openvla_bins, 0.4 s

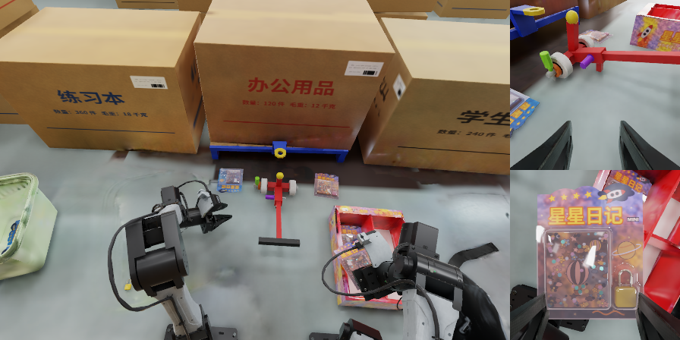R 296 265 643, 1 37 93, 94 -32 12, 80. L -100 141 866, 86 -7 51, 40 72 -57, 44. Camera 863, 1 -62 -79

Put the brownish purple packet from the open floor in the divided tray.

162 138 134 130 150 147 102 128 128 128 128 128 128 116
